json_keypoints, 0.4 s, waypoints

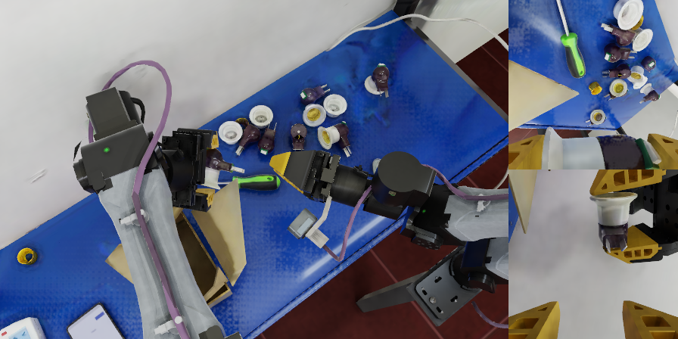R 310 -27 191, 81 58 -10, -7 25 96, 39. L 372 65 190, 5 -56 -83, 68 -58 44, 63. Camera 129 149 816, 30 -21 -93, -58 -82 0
{"right": {"points": [213.1, -96.2, 202.7, 312.4, -34.5, 162.9, 308.4, -19.5, 219.6]}, "left": {"points": [365.8, 132.1, 289.1, 400.4, 40.6, 208.3, 344.0, 88.6, 171.9]}}

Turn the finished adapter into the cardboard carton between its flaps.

{"right": {"points": [213.6, -93.6, 209.3, 314.0, -30.9, 174.3, 308.2, -17.2, 230.4]}, "left": {"points": [370.2, 130.2, 286.5, 387.7, 48.4, 197.9, 358.6, 72.2, 180.1]}}
